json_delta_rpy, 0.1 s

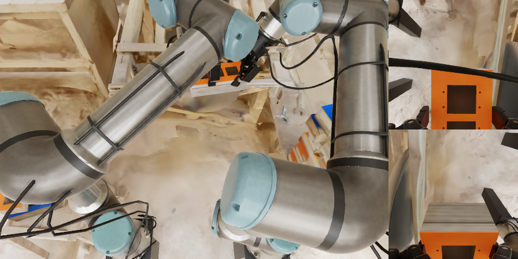R 436 -108 406, -9 49 -87, -99 -17 1, 78. L 422 -36 423, 0 -1 -100, 98 18 0, 87. Camera -106 14 937, 54 -1 -84, -1 -100 0

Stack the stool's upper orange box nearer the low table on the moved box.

{"right": {"position": {"x": 2.6, "y": -18.2, "z": 0.6}, "rotation": {"roll": -0.2, "pitch": 0.0, "yaw": -0.2}, "grip": 0.69}, "left": {"position": {"x": -6.5, "y": 23.2, "z": 1.3}, "rotation": {"roll": 0.0, "pitch": 0.0, "yaw": 2.8}, "grip": 1.00}}
